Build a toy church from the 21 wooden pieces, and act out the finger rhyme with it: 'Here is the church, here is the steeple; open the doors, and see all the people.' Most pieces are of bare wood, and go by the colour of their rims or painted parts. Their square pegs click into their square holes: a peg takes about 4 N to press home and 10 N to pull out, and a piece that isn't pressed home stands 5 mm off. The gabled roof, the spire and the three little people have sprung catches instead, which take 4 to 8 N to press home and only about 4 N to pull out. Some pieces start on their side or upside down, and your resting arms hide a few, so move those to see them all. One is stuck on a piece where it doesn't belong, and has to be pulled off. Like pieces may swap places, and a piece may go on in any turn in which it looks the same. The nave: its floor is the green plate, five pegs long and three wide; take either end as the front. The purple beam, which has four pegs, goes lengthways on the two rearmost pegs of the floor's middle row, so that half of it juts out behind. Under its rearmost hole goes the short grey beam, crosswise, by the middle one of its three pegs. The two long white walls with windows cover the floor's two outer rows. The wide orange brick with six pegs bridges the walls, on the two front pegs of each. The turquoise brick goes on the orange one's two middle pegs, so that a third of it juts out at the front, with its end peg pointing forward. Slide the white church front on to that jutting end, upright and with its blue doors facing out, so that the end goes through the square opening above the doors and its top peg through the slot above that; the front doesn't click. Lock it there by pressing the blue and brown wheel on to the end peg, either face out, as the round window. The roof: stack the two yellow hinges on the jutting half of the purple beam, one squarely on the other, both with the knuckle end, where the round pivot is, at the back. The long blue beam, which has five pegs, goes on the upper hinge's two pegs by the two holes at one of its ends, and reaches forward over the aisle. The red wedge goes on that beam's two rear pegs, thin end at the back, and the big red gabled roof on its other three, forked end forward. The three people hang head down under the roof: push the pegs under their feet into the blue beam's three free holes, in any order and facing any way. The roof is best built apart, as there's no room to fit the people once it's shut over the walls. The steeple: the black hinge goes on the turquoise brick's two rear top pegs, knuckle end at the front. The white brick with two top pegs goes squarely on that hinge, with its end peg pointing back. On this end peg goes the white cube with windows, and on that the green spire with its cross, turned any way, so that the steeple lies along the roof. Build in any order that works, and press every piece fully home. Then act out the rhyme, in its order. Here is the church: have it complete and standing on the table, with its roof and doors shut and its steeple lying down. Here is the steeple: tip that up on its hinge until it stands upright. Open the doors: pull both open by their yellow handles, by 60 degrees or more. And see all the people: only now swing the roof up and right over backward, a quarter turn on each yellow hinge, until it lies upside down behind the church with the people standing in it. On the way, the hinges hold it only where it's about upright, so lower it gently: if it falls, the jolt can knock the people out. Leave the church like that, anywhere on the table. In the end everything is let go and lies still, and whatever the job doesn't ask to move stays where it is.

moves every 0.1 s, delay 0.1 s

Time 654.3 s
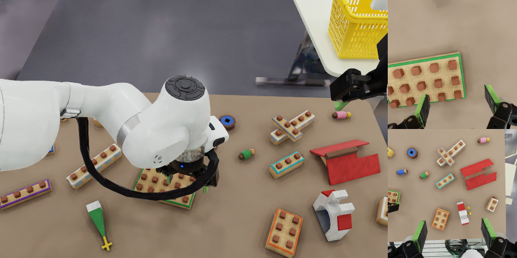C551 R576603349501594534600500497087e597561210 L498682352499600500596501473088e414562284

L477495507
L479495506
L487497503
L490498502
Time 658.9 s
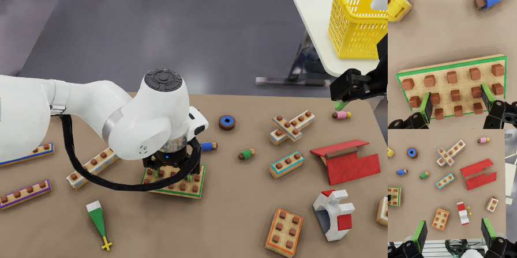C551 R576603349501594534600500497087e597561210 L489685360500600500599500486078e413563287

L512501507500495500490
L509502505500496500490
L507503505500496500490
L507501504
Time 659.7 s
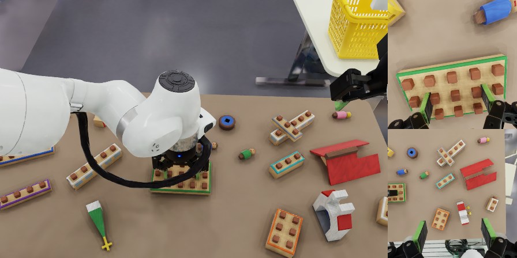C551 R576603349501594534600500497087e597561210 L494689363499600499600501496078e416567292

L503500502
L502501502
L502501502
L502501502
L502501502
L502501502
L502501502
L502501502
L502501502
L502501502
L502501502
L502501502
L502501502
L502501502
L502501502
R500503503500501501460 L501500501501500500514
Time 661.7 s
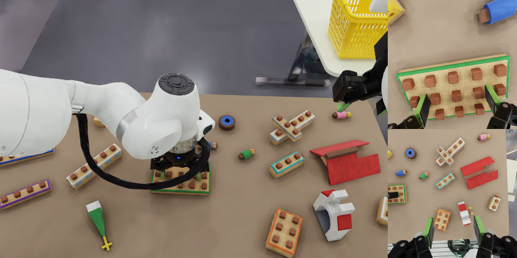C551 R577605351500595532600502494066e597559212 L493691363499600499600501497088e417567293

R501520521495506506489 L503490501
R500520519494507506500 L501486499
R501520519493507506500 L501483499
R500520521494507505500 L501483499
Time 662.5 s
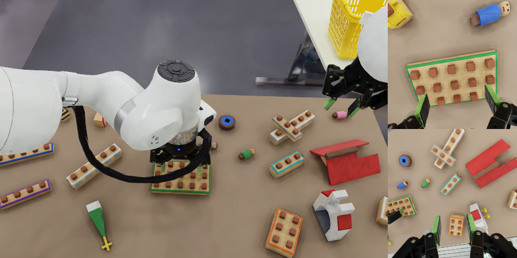C551 R578623367489598516595515472045e596552236 L494683364499600500600501497088e415565290

R500520519493507505500 L501495499
R501519519493507505500 L501495499
R501520519493507504500 L501495499
R501520520493507504500 L501496499
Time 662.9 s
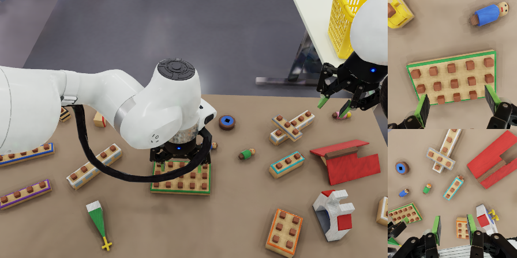C551 R579632374484598507590518461045e597552250 L494682364499600500600501497088e415565289

R500519520493507504500 L501496499
R501519520492507504500 L501496500
R501520520492507504500 L501496499
R500520520492507503500 L501497499
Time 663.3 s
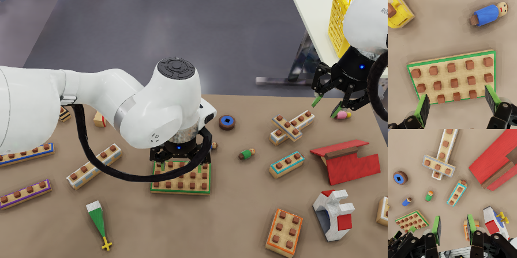C551 R580642384477597498584518448045e598554266 L494681363499600500600501497088e415565289

R501519519492507503500 L500497499
R500519520492506503500
R501520520492506503500
R501520520492507503500
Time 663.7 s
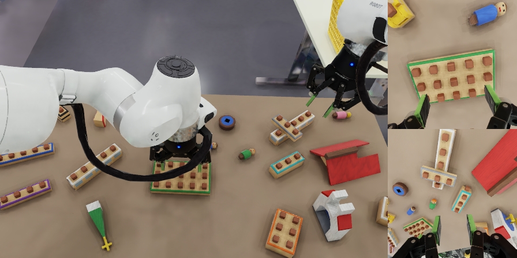C551 R581651391472595490577516438045e599559281 L494681363499600500600501496088e415564289

R500519520492507503500
R501519520492507502500
R501519520491506502500
R500519520491506502500
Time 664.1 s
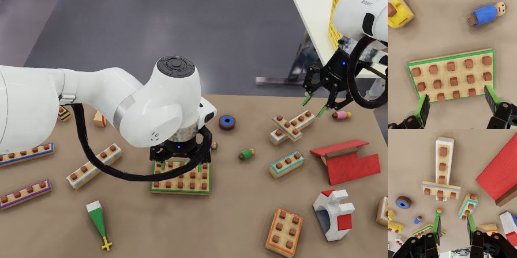C551 R581660399467593482570511429045e600568295 L494680363500600500600500496088e415564289

R501519521491507502500
R501511513495504501500
R499508510496503501500
R499507509496503500500
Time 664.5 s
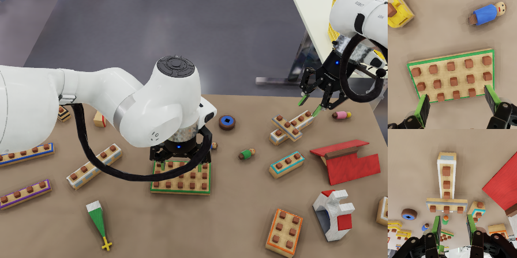C551 R582667406463589475564505423045e602578306 L494680363500600500600500496088e415564289

R500512512495504501500
R501510509497502501500
R499505504498501500500
R497503502498501499500
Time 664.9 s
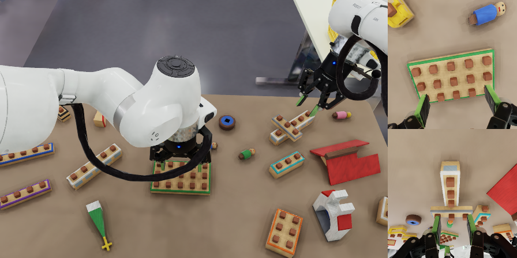C551 R583671409460587472561502421045e603584312 L494680363500600500600500496088e415564289

R497508502498501500500
R499509503498501500500
R499505502
R497504501499501500500
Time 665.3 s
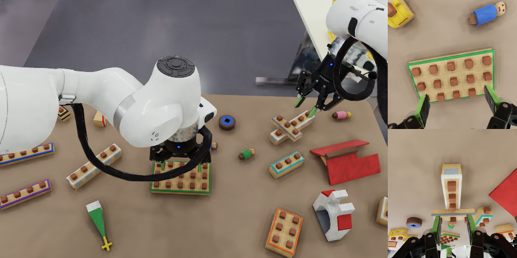C551 R582674410460587471560501420045e603587313 L494680363500600500600500496088e415564289

R496506500
R497505500
R498502500
hold
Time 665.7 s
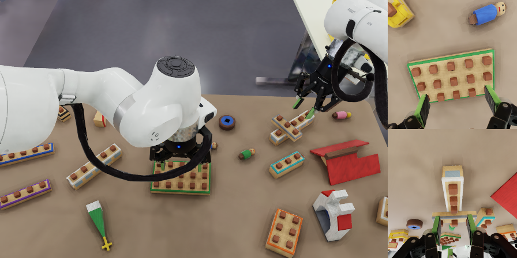C551 R581675410459586470559500419045e603588314 L494680363500600500600500496088e415564289

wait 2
R498506498
R497512496
R493519494
R492519493
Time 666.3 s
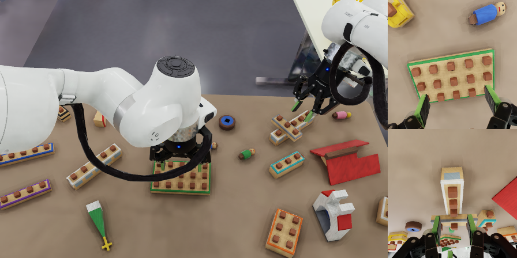C551 R580679409459586470559500419045e602587314 L494680363500600500600500496088e415564289

R493513495
R495510496
R496509497
R495510496
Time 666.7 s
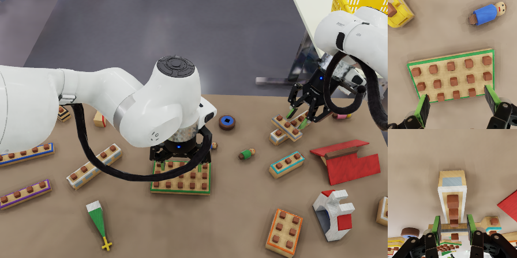C551 R578684407459586470559500419045e601587314 L494680363500600500600500496088e415564289

R496508497
R497505498
R497505498
R497506498
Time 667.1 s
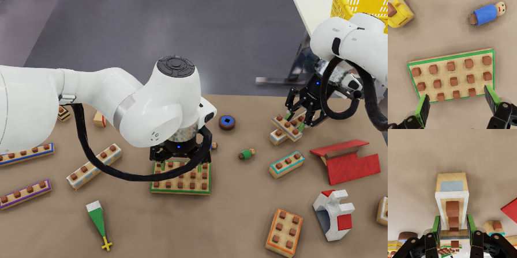C551 R576687406460586470559500419045e601587313 L494680363500600500600500496088e415564289

R496507498
R497505498
R499503499
hold
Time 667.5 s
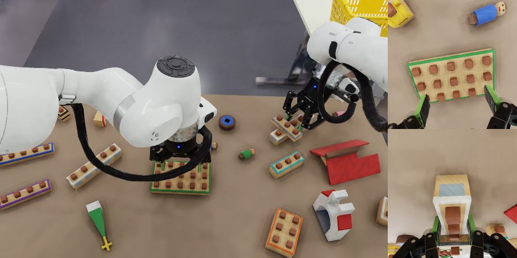C551 R575690406460586470559500419045e600587314 L494680363500600500600500496088e415564289

hold
hold
hold
R500500500500500500460 L501498502500498500460
R500500500500500500460 L502497503501496499460
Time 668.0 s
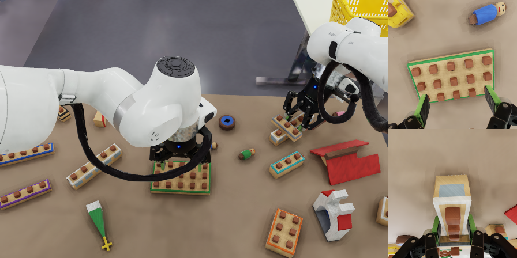C551 R575690406460586470559500419044e600587313 L494680363500600500600500497086e415564288

R500500500500500500460 L505492507502491498460
R500500500500500500466 L507489510502487497460
R500500500500500500467 L509485513502485497467
R500500500500500500467 L510484514502483497477
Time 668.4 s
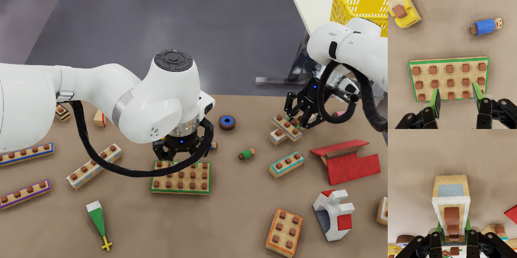C551 R575690406459586470559500419032e600587313 L496677366503600502599497511050e415564288

R500495500500500500467 L510484514502482497487
R500490500 L510485513502483496500
R496477499500502499490 L509485513501483496500
R492467498501504499490 L510485513501483496500
